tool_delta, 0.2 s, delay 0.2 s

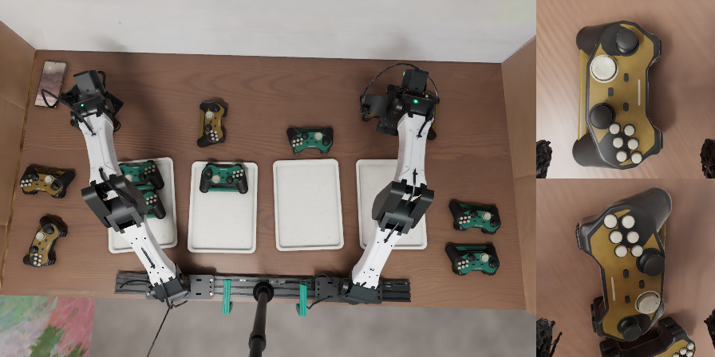R 382 1045 395, 7 94 33, 21 -34 92, 91. L -502 1044 370, -46 86 21, 52 7 85, 92. Camera 1147, 1 99 17, 100 -1 0

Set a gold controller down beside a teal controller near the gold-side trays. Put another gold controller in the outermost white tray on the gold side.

R498501501500499500501 L498498503501500500501
